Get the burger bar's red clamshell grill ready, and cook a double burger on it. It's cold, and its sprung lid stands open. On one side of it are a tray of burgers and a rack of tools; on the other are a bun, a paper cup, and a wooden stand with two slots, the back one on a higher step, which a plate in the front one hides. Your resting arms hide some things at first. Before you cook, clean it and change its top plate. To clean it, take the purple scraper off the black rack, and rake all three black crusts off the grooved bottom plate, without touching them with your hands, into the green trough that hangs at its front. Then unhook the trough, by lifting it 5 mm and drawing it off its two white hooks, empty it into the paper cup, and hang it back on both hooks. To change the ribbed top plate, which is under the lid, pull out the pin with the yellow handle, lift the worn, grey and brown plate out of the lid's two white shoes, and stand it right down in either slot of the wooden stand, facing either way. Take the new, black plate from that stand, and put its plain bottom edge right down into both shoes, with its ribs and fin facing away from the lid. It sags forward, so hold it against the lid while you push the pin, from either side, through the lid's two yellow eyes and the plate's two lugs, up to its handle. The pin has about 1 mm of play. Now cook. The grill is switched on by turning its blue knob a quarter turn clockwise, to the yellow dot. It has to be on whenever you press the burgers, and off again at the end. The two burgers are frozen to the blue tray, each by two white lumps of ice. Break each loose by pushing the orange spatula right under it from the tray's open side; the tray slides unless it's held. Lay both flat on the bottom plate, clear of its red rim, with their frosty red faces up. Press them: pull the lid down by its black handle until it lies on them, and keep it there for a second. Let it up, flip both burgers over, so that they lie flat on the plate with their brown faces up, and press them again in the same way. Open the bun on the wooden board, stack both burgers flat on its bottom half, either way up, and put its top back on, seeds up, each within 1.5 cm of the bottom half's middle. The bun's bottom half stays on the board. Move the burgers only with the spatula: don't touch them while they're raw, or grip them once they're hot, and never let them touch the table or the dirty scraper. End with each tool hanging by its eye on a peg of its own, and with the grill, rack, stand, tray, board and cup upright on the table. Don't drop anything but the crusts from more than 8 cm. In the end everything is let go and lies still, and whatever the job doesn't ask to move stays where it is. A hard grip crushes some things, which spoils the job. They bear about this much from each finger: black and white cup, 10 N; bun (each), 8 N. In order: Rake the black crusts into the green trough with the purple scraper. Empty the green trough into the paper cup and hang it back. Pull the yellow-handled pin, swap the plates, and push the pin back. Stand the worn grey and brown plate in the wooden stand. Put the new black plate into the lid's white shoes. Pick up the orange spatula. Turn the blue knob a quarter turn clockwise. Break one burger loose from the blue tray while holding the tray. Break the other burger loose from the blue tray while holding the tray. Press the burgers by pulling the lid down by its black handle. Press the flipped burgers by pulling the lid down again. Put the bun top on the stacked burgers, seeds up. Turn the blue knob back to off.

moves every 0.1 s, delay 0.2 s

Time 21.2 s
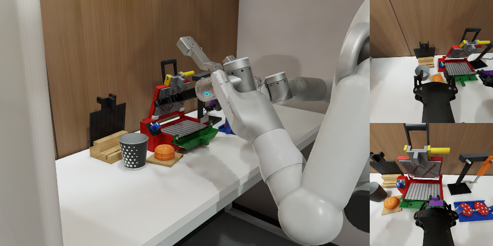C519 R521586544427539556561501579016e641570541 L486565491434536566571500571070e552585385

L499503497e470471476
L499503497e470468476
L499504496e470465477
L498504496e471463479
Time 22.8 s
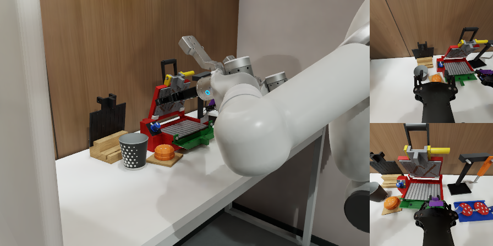C519 R521586544427539556561501579016e641570541 L488564493435537567572501570070e523544369

L490503487500496499500e487430502
L488504484500495498500e488422504
L485504482500494498500e489415506
L483504479500493498500e491407509
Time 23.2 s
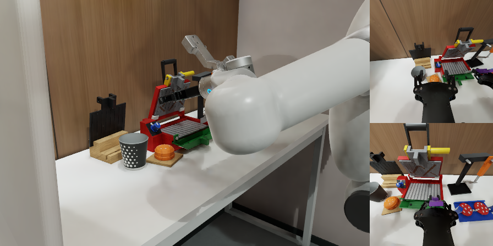C519 R521586544427539556561501579016e641570541 L490564495437536568574501568070e519537370

L480504476500492498500e493400513
L478504474500491498500e495392517
L476504472500491498500e497399515
L473503470500490499500e499406512
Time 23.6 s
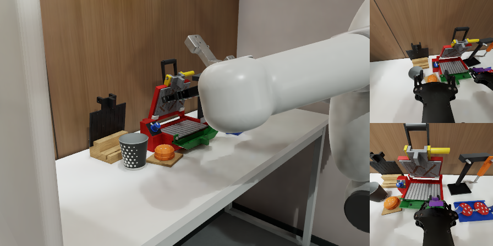C519 R521586544427539556561501579016e641570541 L492564497439537570576501566070e517530373

L470503468500489499500e502412510
L468502465500488499500e503419507
L465501463500487499500e505426503
L463500461500487500500e507434500
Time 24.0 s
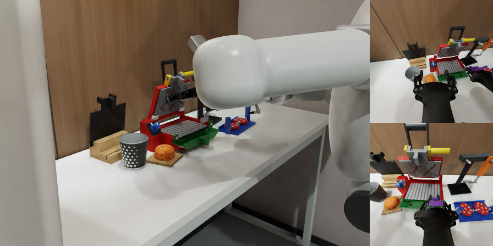C519 R521586544427539556561501579016e641570541 L495565500441537572577501563070e515523376

L461500461500486500500e508441497
L461499461500486500500e509450494
L462499462501486500500e510458492
L464498464501487499500
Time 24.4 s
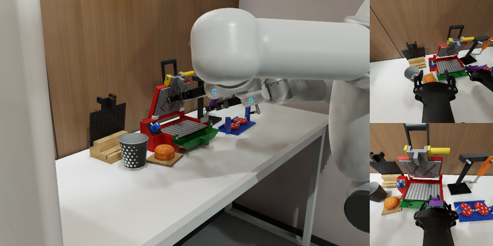C519 R521586544427539556561501579016e641570541 L495565499441538572578501563070e514516378

L467499466502488499500
L473501471503489497500e508480491
L478502475502490496500e506480494
L477499476502490498500
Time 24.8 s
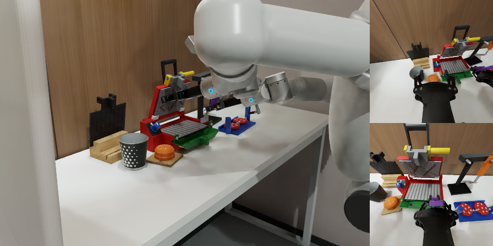C519 R521586544427539556561501579016e641570541 L492565496438537569576504565070e515510378

L476500475503490498500
L476502474503490497500
L484503481501493498500
L490503488500495499500
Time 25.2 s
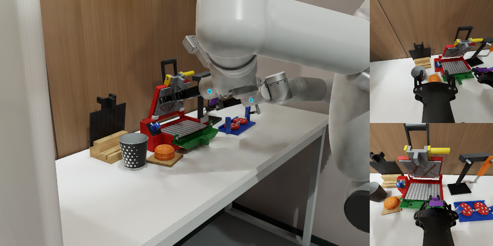C519 R521586544427539556561501579016e641570541 L489564494436537568574502568070e516507378

L494503493500497499500
L497502496
L498501497
L499501498
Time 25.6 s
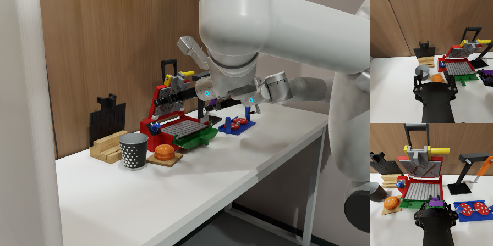C519 R521586544427539556561501579016e641570541 L486565491434537565570501571070e517506376

hold
R506496510498500496490 L509510507499499499466
R511492519495499492490 L518519515498499498466
R511487524495500493490 L523523519498501498477e488512530
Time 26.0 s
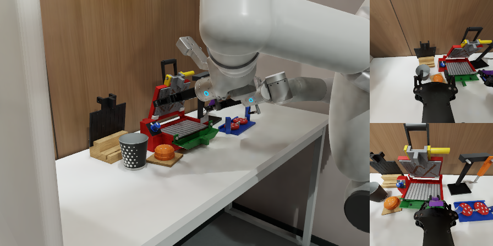C519 R522586544427541555561501579016e642569541 L486565491433538564569500572065e516506377

R510488525495500494490 L522523518498501498494e489518528
R511490526494499493490 L523526518497500497500
R511490526495499493490 L522523518498500497500
R508492526496499493490e502490507 L522523518498500497500
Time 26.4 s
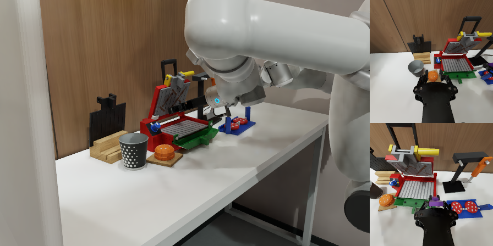C519 R527583553432554550560501580016e644564546 L494574497433541562569501573036e512509389

R505496527495499492490e499489507 L522524518497500497500
R504498526495499493490 L522522519498500498500
R501500527495499493490 L522522518498500498500
R499504527495498492490 L524524519498500498500
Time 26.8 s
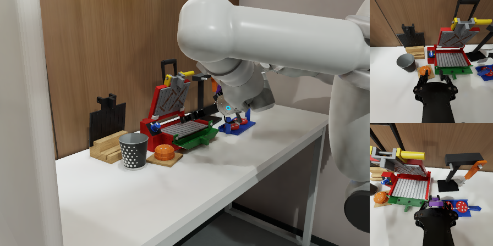C519 R530581563437565543557500582016e646560550 L502583504434545560568500573036e510513404

R498503526495499493490 L522522518498500498500
R496503523496499494490 L522522518498500497500
R494504520496498495490e491480507 L522522518498500497500
R494504518497499495490e491478507 L521521517498500498500e509505534
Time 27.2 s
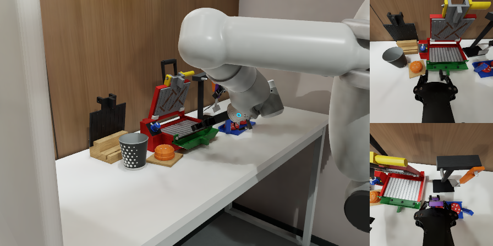C519 R530583573444574537555500584016e643554552 L511592511435549559567501574036e511518418

R498502515499500497490 L513513510e508497525
R495501507 L510509509499501500500
R494502505 L509509509
R494501504e495489502 L511510508499500499500
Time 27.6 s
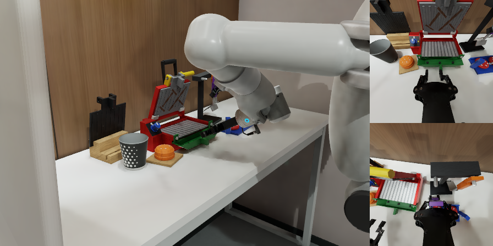C519 R528584579447578533553501585016e640548554 L517598516436552557567500574036e514521429

R496501503e496488503 L509509506e507497517
R497500505 L507507506499500499500e507494516
R497501504 L505504506
R497501502 L505504505
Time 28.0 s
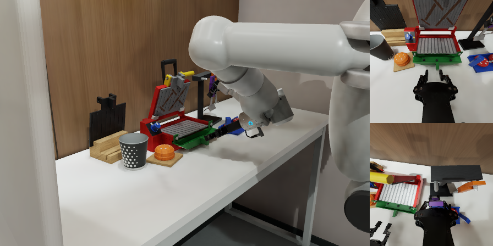C519 R526584580447578532553501585016e639545555 L521602519437553556567500575036e517522435

R497501501 L506505504500500499500
R497501502500500499490e497490502 L506506503e506495512
R498501501e498489503 L505504503e507493513
R499499503 L502500504
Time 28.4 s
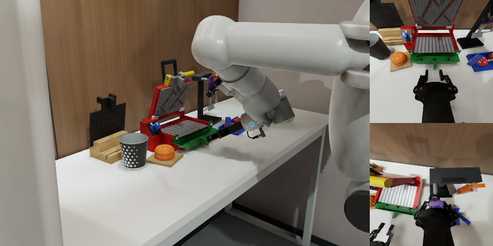C519 R525584581447578532553501585016e638544555 L523604520437554556567500575036e518521438

R500501502
hold
hold
hold
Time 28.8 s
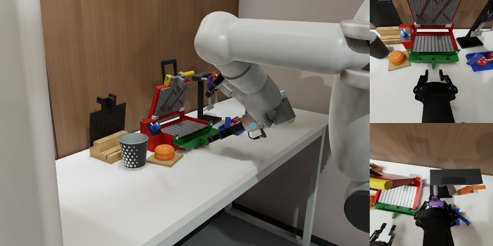C519 R524584581447579532553501585016e637541555 L523605521437554556567500574036e520520441

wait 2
R497500501
R495500503500499499490
R494500503
R494499504
R494500503
R494499504e495490501
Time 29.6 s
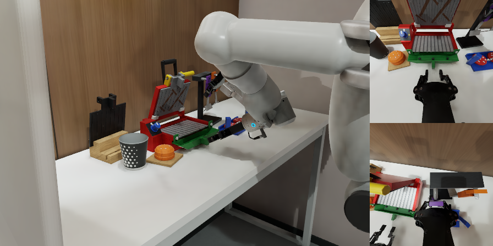C519 R522585582448579532553500585016e635541555 L524605521437554556567500574036e520520441

R494500504e495489501
R494499504
R494499504
R497500502
